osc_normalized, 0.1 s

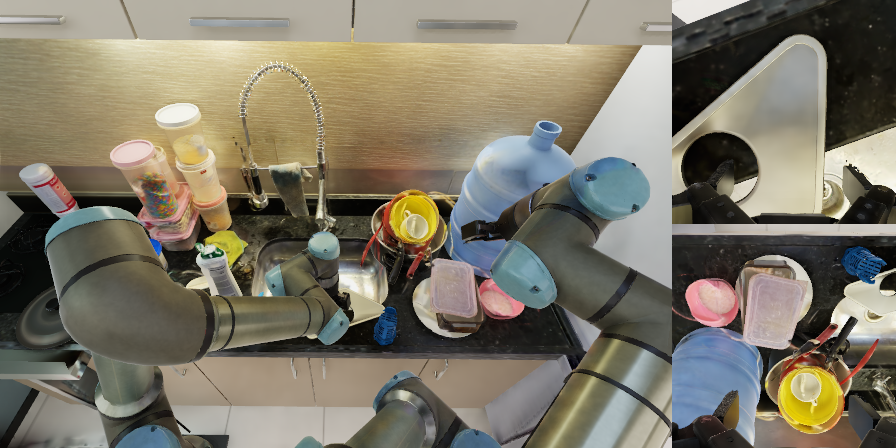R 368 -359 416, 48 0 -88, 1 100 0, 87. L 421 -11 16, 0 0 -100, 36 93 0, 88. Camera -66 -38 928, 68 0 -74, 1 -100 1

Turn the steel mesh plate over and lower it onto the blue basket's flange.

[0.000, 0.000, 0.000, 0.000, 0.000, 0.000, -1.00, 0.002, -0.002, -0.010, 0.000, 0.000, 0.000, -1.00]
